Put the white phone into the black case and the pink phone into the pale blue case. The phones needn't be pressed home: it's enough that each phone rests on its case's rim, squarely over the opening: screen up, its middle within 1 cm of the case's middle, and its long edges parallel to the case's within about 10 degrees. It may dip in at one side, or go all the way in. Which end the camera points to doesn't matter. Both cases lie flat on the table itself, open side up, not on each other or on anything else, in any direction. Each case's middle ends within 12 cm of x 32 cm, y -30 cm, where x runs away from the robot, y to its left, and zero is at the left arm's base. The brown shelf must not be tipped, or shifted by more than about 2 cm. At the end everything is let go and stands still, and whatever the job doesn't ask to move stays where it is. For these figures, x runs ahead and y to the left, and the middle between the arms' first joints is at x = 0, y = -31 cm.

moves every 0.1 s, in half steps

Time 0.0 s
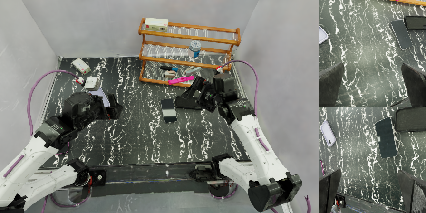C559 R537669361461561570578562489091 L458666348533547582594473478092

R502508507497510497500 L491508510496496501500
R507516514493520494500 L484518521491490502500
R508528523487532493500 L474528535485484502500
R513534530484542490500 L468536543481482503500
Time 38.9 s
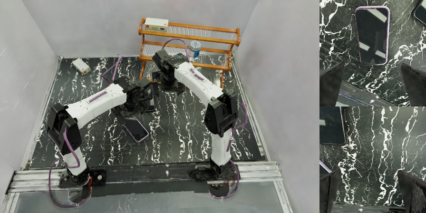C559 R513691382495594533600503506090 L475698354479595524580503560090

R498510501 L499496502
R498508501
R499506504
R499506504
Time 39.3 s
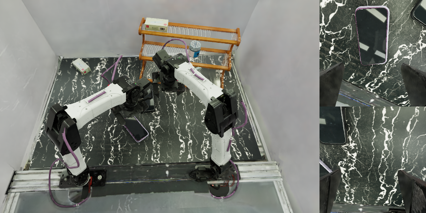C559 R513692382495594533600503507090 L475698354479595525580502560090

R499506502
R499506502
R499506502
R499506502
R499506502
R499504502
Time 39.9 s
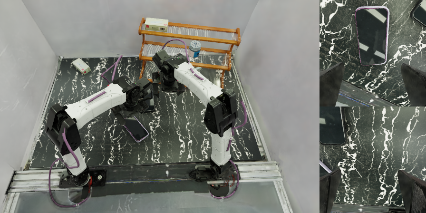C559 R513693382495594532600503507090 L475698354479594525579502561090

hold
hold
hold
hold
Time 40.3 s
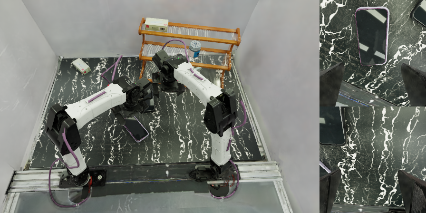C559 R513693382495595532600503507090 L475698354478594525579502561090

hold
hold
hold
hold
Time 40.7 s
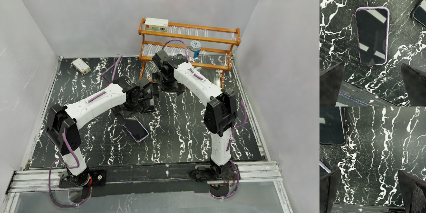C559 R513693382495595532600503507090 L475698354478594525579502561090

hold
hold
hold
hold
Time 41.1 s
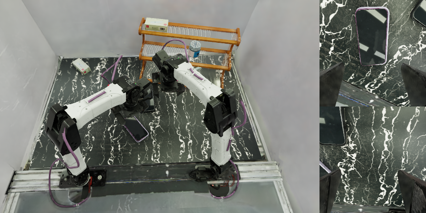C559 R513693382495595532600503507090 L475698354478594525579502561090

done
